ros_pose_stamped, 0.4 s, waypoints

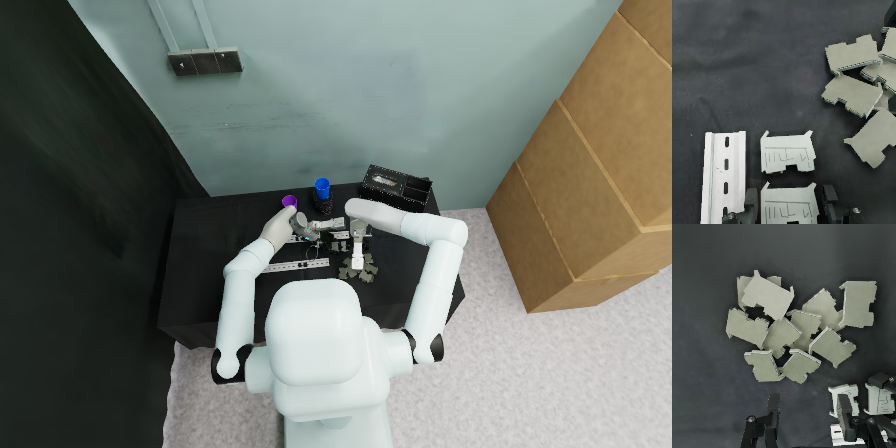R 448 -140 98, 0 0 -100, 17 99 0, 47. L 519 -57 16, -1 -57 -82, -100 2 -1, 54. Camera -177 -25 1336, 52 -3 -85, -10 -100 -2
right_pose: {position: {x: 0.4483, y: -0.1399, z: 0.0983}, orientation: {x: -0.083, y: -0.997, z: 0.000, w: 0.001}}
right_gripper: {position: 0.0465}
left_pose: {position: {x: 0.5190, y: -0.0570, z: 0.0163}, orientation: {x: 0.666, y: -0.683, z: 0.211, w: 0.212}}
left_gripper: {position: 0.0537}

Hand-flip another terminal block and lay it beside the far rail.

right_pose: {position: {x: 0.4277, y: -0.1464, z: 0.0922}, orientation: {x: 0.019, y: -1.000, z: 0.013, w: -0.021}}
right_gripper: {position: 0.0467}
left_pose: {position: {x: 0.5125, y: -0.0326, z: 0.0531}, orientation: {x: 0.664, y: -0.680, z: 0.218, w: 0.222}}
left_gripper: {position: 0.0532}
